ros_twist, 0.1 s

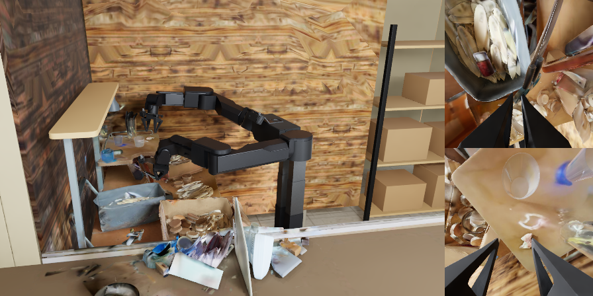R 587 -506 221, 20 19 -96, 67 -74 -1, 55. L 658 -105 119, 15 -34 -93, -26 -92 30, 14. Base. Camera 1031 1530 864, -37 -86 -34, -92 39 0

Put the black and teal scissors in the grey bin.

right_twist: {linear: {x: 0.000, y: 0.000, z: 0.000}, angular: {x: 0.00, y: 0.00, z: 0.00}}
right_gripper: {position: 0.056}
left_twist: {linear: {x: 0.020, y: 0.017, z: -0.022}, angular: {x: 0.03, y: 0.63, z: 0.27}}
left_gripper: {position: 0.000}
cmd_vel: {linear: {x: 0.000, y: 0.000}, angular: {z: 0.00}}
